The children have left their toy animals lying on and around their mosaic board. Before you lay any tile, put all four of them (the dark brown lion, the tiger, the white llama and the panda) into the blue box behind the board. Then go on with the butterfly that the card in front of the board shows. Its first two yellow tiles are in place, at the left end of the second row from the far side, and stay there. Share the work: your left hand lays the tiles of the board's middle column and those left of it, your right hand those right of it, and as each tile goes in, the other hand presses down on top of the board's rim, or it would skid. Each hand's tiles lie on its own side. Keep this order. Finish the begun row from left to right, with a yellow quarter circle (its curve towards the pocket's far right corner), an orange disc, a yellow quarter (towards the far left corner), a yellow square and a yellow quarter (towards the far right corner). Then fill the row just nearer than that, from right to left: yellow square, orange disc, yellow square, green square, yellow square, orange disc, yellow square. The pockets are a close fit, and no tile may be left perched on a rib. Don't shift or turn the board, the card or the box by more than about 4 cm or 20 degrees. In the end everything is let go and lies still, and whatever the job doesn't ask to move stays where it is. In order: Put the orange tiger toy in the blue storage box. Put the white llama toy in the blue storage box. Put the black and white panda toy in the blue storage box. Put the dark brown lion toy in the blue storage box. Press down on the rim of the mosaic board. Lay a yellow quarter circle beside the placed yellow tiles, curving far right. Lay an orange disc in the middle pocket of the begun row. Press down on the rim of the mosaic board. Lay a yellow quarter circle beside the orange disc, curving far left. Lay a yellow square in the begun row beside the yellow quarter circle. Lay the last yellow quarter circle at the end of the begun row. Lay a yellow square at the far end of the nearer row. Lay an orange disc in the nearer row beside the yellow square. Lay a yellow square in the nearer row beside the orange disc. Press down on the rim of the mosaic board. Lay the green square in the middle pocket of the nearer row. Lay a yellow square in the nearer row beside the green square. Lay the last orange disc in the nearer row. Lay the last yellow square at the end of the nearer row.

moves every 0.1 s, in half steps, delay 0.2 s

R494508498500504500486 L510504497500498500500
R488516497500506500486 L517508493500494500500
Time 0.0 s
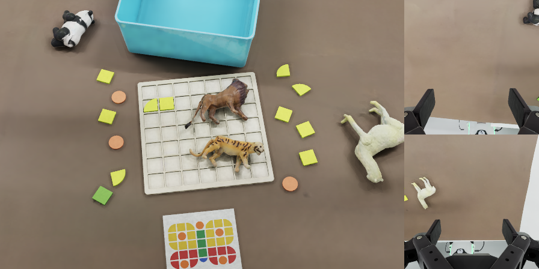C562 R627624367500600492600499492088e604578259 L393647391492599491600508497088e398580278

R471538492502514500487 L543518485502486500500
R455560489502522498500 L566526477504478500500
R432588481504532498500 L602538464506470500500
R413606471506540498500 L627546450508464499500
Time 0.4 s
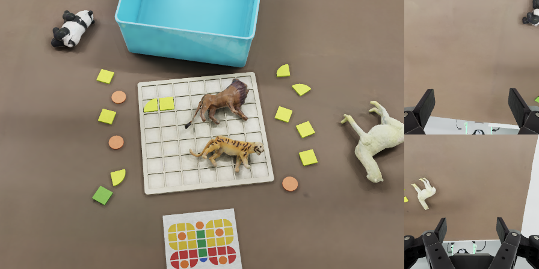C562 R626628368500600492599499487074e604578258 L396649391492599490600508501088e398580277

R397626460508548497500 L650554436510456499500
R388638450510554497500 L661558427510450499500
R383646445510558499500 L667562423510446497500
R381650443510558499500 L666564421510444497500
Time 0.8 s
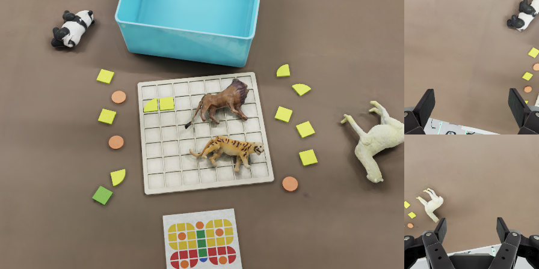C562 R613645367501600493594496465074e602577254 L417657385492599492597510521088e401579274

R385648445510560501500 L663564423510444497500
R386646447510560501500 L661564425510444497500
R392644450510558501500 L661562427508444495500
R396640454508556501500 L663562429508444495500
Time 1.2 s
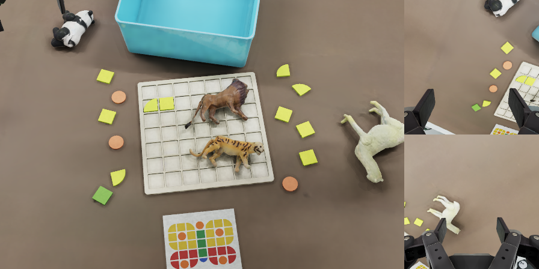C562 R598665362501600495582496442074e600576248 L440666377493600494589509544088e404578269

R411626459508550501500 L663564431508444495500
R423616468506544502500 L665566435506444494500
R442596478506534504500 L670570439504444494500
R453582490504526504500 L670574443504444494500
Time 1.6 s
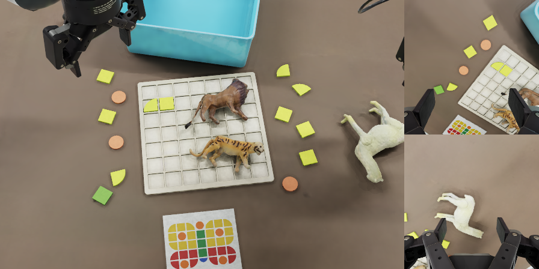C562 R582688356502600498561497421074e597576248 L468676365495600498571505570088e408579269

R470558496502516504500 L664576447502446494500
R478542502502510504500 L661576453502448496500
R484524503502506504500 L640570467502456498500
R488512503502504504500 L625566478504462500500
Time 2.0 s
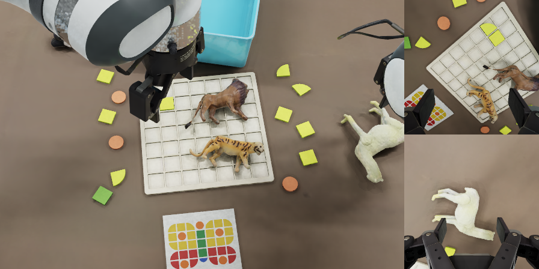C562 R577698354502600499554498416074e597577250 L492687354499600498549502587088e413581275

R488508503 L595558489504472500500
R488506503 L574550496502478500500
R488506503 L546536504502486500500
R488506503 L529526512502492500500
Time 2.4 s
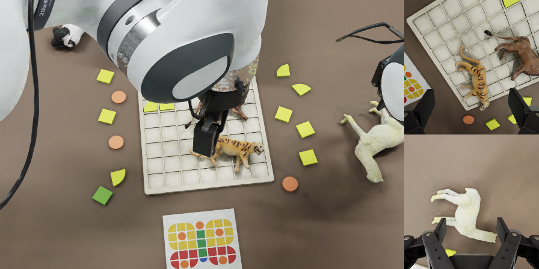C562 R577699354501600499553499415074e597577251 L508697348500600499534501594088e419584282

R490506501 L517512515
R492506501 L511504513
R496504500 L509500513
L509498511
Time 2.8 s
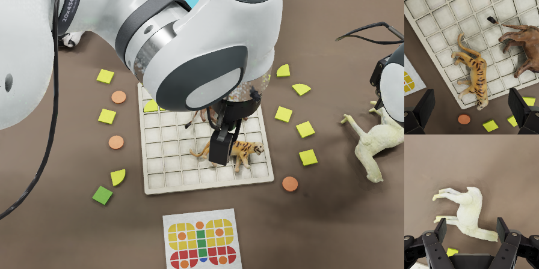C562 R576699354500600500552500415074e597577252 L510700348500600498531502595088e421586285

L509500511
L507500512
L507500510
L506502506
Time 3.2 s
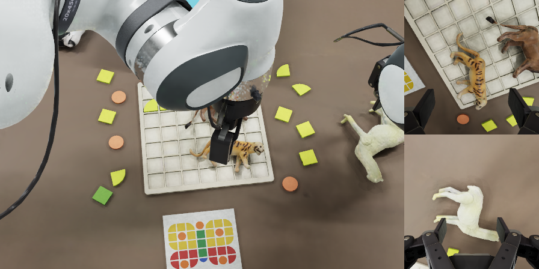C562 R576700354500600500552500415074e596577252 L510700349500600499531501595088e421586285

L504502504
L502502502
hold
hold
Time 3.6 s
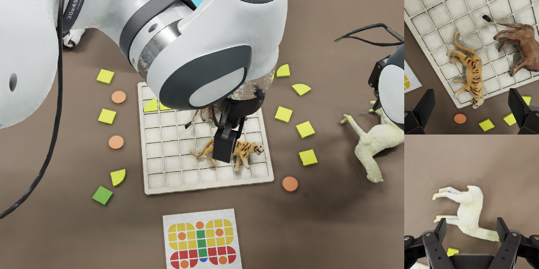C562 R576700354500600500552500415074e596577252 L511700349500600500530500595088e421587286

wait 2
L498504500
R500498504 L498510500
R500500504 L498524502
R500500506 L498538500
R501500508 L498554500
R501500508 L496564498
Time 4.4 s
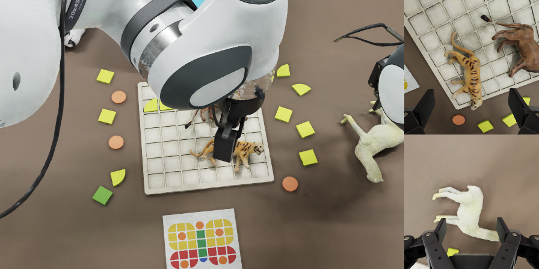C562 R576700354500600500552500415074e596577252 L512701350500600500530500595088e422587287

R501500508 L494566496
R501500508 L494562494
R501500508 L494548494
R500500506 L494534494
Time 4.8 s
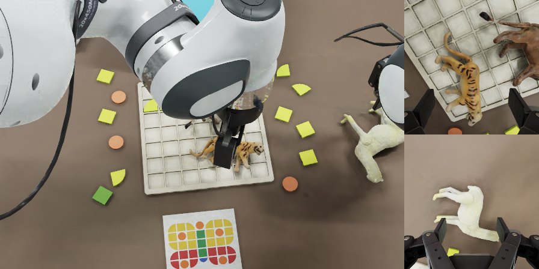C562 R576700354500600500552500415074e597577252 L512711351500600499531501595088e424590291

R500500506 L494518494
L492510497
L492504495502498500460
L492502495502498500460
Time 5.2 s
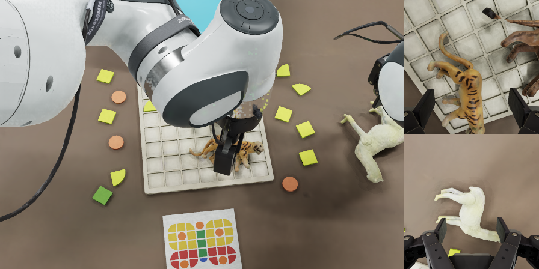C562 R576700355500600500552500415074e597577253 L512715351500600499531501595088e425591293

L492502495502498500460
L492502495500500500460
L492498495500500500460
L492494497500500500460
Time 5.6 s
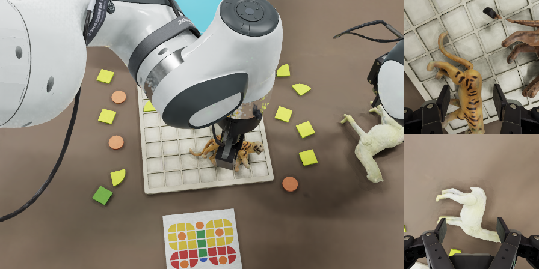C562 R575700356499600500552500415074e597577253 L512715351500600499530501595044e425591293

L490478497500500500471
L490466497500500500472
L487442511502498500472
L482422523502494500490
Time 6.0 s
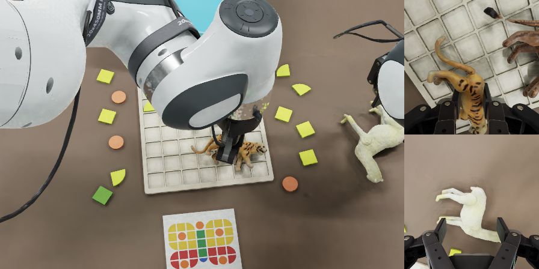C562 R575700356499600500552500415074e597577253 L512715351500600500530500595029e425591292

L474398548502490500490
L471382568502486498490
L468372599502482496490
L467370617500478494490
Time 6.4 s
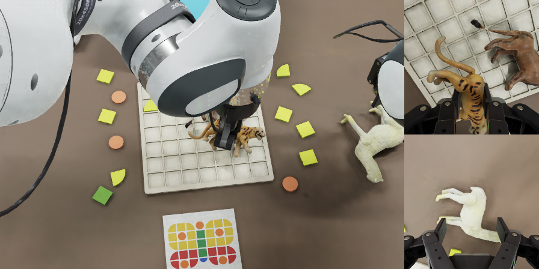C562 R575700356499600500552500415074e597577253 L510704357500600505527495596028e423589290

L464376633499476492490
L465382643499476490490
L468402651499476488490
L474420654499476486490
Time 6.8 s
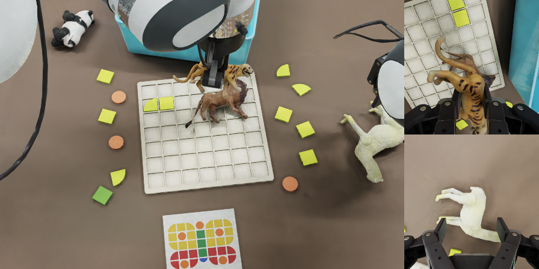C562 R575700356500600500552500415074e597577253 L503685378501599511514489598028e420588290

L478462658497476486490
L482494660497476486490
L484540658497476486490
L484570658497476484490
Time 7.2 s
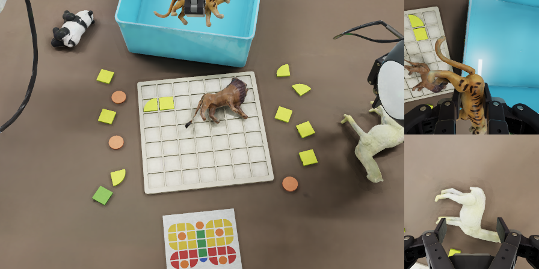C562 R576700355500600500552500415074e597577253 L496675401504598517500483599028e420592297

L486598654499476484490
L488614651501478484490
L490616633501480484490
L495610619501482486490
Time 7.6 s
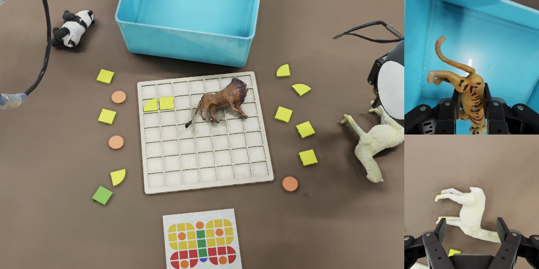C562 R576700355500600500552500415074e597577253 L491688423506598519488482598028e422603310

L499590594501486488490
L502572578501488488490
L504548554499492490490
L505530538499494490490
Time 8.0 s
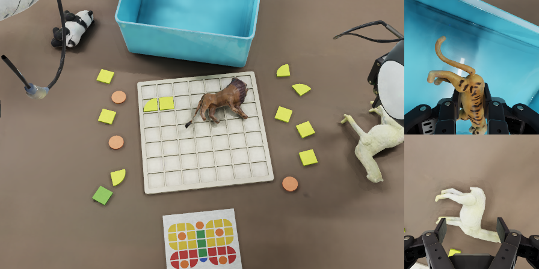C562 R576700355500600500552500415074e597577253 L488703436507598521481481596028e425615320

L506512524499496492490
L505504516497496492490
L505498512497496492490
L503496512497498492490
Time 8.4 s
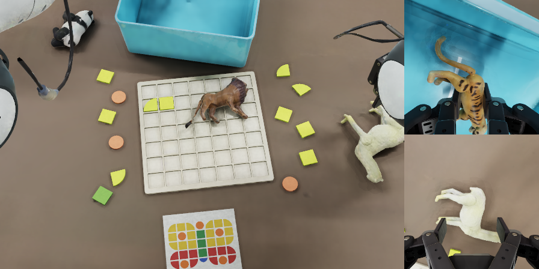C562 R576700355500600500552500415074e597577253 L488710440508597522479480596028e426622323

L503496510498498494490
L503496510498498494490
L503496510498498494490
L503496510498498494490
L503498508498498494490
L502500506496498494490
hold
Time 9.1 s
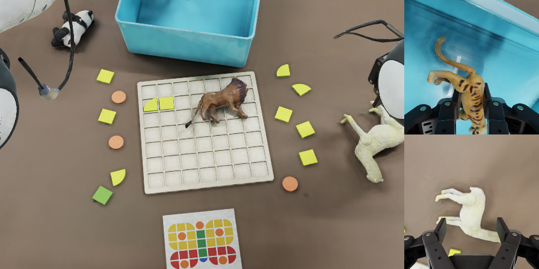C562 R576700355500600500552500415074e597577253 L489709441509597522478480595028e426622323

hold
L502500496
L502498494
L502498494
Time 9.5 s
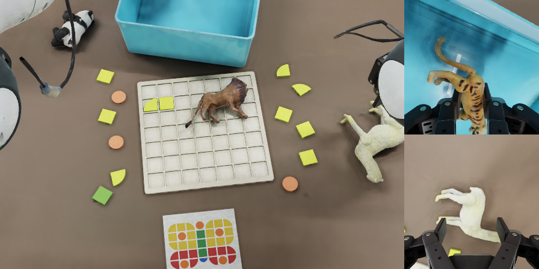C562 R576700355500600500552500415074e597577253 L489710442510597521476482595028e426624324

L502498496
L500498496
hold
hold
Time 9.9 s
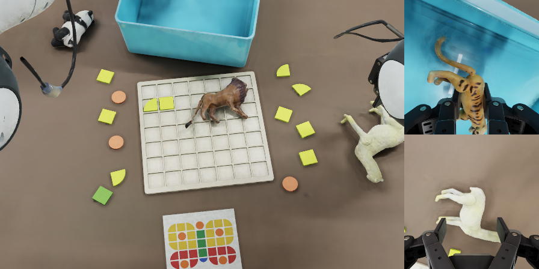C562 R576700355500600500552500415074e597577253 L489710442511597521477482596028e426624324

hold
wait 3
R500506498 L500498498500500500520
R500512500 L500498498500500500520
R500526500 L500494498500500500520
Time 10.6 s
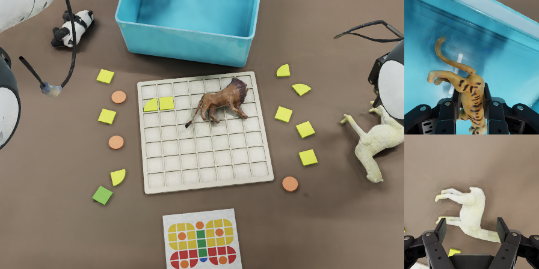C562 R576700355500600500552500415074e597577253 L489709442511597521477482596028e426624324

R498538502 L500490498500500500512
R498554506 L496476496500504502500
R495568512 L494464494500506502500
R493574517 L485436491500516506500
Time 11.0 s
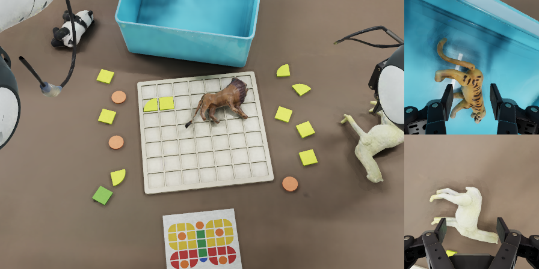C562 R576702354500600499552499415074e597577253 L489709442511597521477482596048e425623324

R491576519 L477416486501526508500
R491564519 L462392479501542512500
R491552519 L450380472501556514500
R491536519 L435384461499572518500
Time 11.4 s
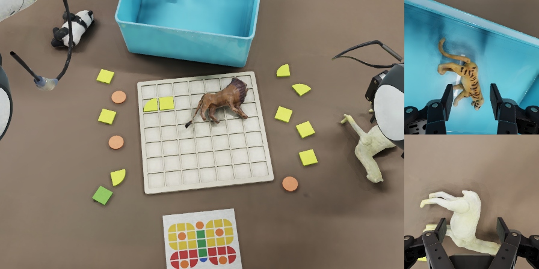C562 R577709353501600499553499415074e597578257 L488700441511597520487481597048e424619323

R493526519 L422396454500584520500
R493518519502504500460 L414424447500596522500
R493516519502504500460 L409450441500602524500
R493506519502504502460 L405484437500606524500
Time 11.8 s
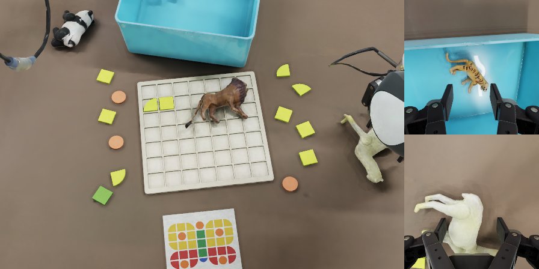C562 R577713353500600499554499416074e597578260 L479682437510598516526482595048e419611319

R491498519502504502460 L403510435498610524500
R484480523502500502460 L401532433498612522537
R476460528502498502460 L399544434498614522537
R455432542504490504460 L397552434498614520536
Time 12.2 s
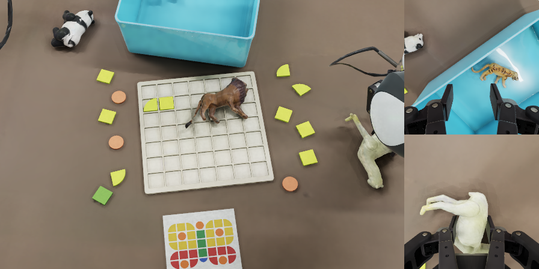C562 R577713353501600499553499415045e596578260 L467677430508599511574487566049e411602314

R440410549504484504490 L399558438499614518523
R413392565506474506490 L403562441499610514512
R391382575506466506490 L407566445501608512500
R370382588508458505490 L418566452501594510500
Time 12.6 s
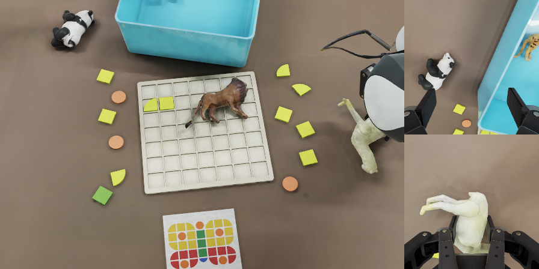C562 R571704360500600502558502419045e596578259 L451685420505600502600495504086e404597309

R355388597509452507490 L427564458501582510500
R348398608508448505490 L443556468503562510500
R347410618506448506490 L456548477505548508500
R345420626506448504490 L471534488507530508500
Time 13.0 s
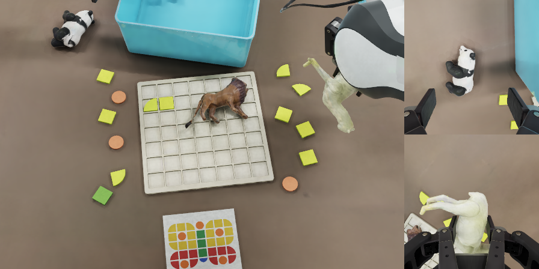C562 R552685371497599510574509434045e594579261 L441695413504600497592496460086e399595307

R344424630506448504490 L478524496507516508500
R340432635510446503490 L482512501509508509500
R336438635512446503490 L484506505509504507500
R334452635516446505490 L484502505509504507500
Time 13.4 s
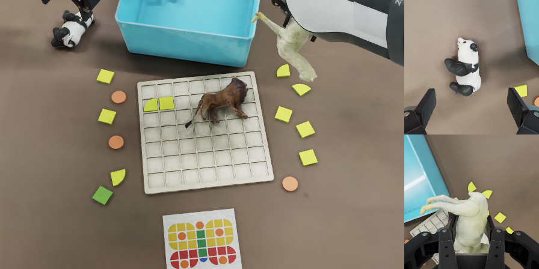C562 R531670387493599515589513455045e590583272 L439700411503600496587495450086e398594306

R330464636520446504490 L484502505509502507500
R339496629522450504490 L484502505509502507500
R347524622522452502490 L484502505509502507500
R370566606516460501490 L486502503506500506500
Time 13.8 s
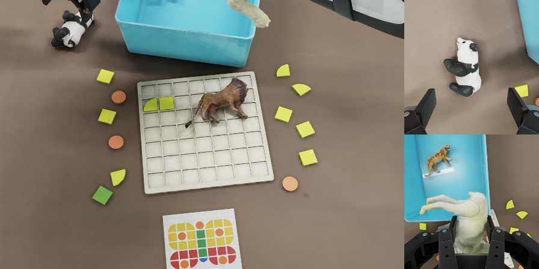C562 R510662404487596524597517482045e583592287 L439700411503600497586496449086e398594306

R385596595514466501490 L490500501
R413632573506476500490 L494498500
R436654557500484498490
R457660539496490496490
